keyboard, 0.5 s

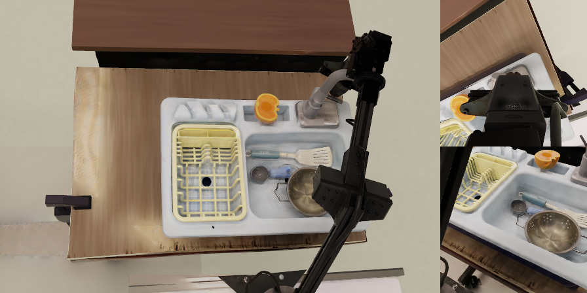R 354 773 434, -2 100 0, 91 2 -42, 0. Camera 917, 15 92 36, 99 -16 0

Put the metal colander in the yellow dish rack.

> a86 r7 w10 k1 e8 l1
